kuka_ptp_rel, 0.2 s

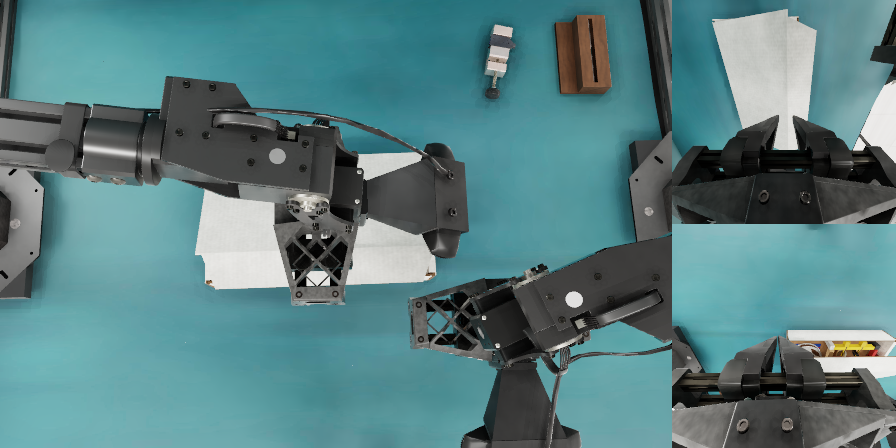R joints 22 3 17 0 70 -68, -138 -136 142, 0 0 -100, -1 100 0, 0. L joints -6 19 -13 -1 84 -6, -51 20 177, -2 0 -100, -100 0 2, 19. Camera -166 4 766, 21 0 -98, -2 -100 0

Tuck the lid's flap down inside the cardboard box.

R: PTP_REL {A1 -0.97, A2 3.07, A3 -4.23, A4 0.01, A5 1.13, A6 -0.93}
L: PTP_REL {A1 2.06, A2 -0.11, A3 0.56, A4 -2.30, A5 -0.20, A6 2.00}
L: GRIP(18.9)
